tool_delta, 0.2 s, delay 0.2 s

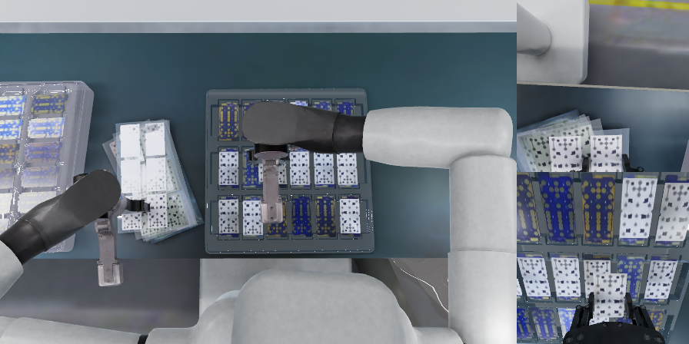R 21 1068 217, 0 100 0, -100 0 -3, 43. L -287 1110 113, 1 100 0, -100 1 -9, 49. Camera 1137, 0 98 18, 100 0 0

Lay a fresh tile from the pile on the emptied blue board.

R516447497500500500494 L501500501499500500484
